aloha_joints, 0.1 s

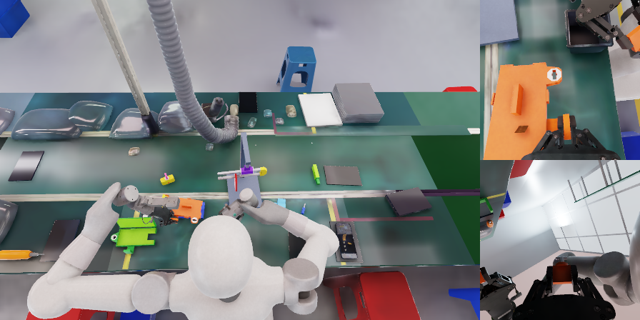R joints 48 30 -60 -107 -125 -38 -60, 198 120 223, -56 80 -23, -81 -47 34, 25. L joints -110 84 106 -115 -39 23 -79, 293 231 193, -6 -54 -84, -100 6 3, 8. Camera -97 -16 1244, 55 -3 -84, -4 -100 2
[-1.925, 1.473, 1.850, -2.007, -0.673, 0.409, -1.385, 0.11, 0.832, 0.526, -1.046, -1.867, -2.174, -0.665, -1.046, 0.36]

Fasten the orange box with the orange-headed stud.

[-1.925, 1.473, 1.850, -2.007, -0.673, 0.409, -1.385, 0.00, 1.021, 0.411, -1.119, -1.831, -2.334, -0.614, -1.141, 0.01]
